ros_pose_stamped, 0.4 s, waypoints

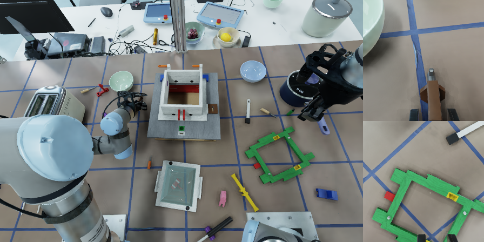R 399 -367 334, 0 0 -100, 75 -66 0, 21. L 650 235 26, 72 -7 -69, -11 -99 0, 27. Camera 182 -28 795, 41 4 -91, -2 -100 -6
right_pose: {position: {x: 0.3991, y: -0.3668, z: 0.3336}, orientation: {x: -0.910, y: -0.414, z: 0.001, w: 0.002}}
right_gripper: {position: 0.0213}
left_pose: {position: {x: 0.6501, y: 0.2348, z: 0.0256}, orientation: {x: 0.919, y: -0.050, z: 0.390, w: 0.019}}
left_gripper: {position: 0.0274}

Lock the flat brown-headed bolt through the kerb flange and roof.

right_pose: {position: {x: 0.3991, y: -0.3670, z: 0.3335}, orientation: {x: -0.910, y: -0.414, z: 0.001, w: 0.002}}
right_gripper: {position: 0.0208}
left_pose: {position: {x: 0.6488, y: 0.2346, z: 0.0348}, orientation: {x: 0.919, y: -0.050, z: 0.391, w: 0.019}}
left_gripper: {position: 0.0000}
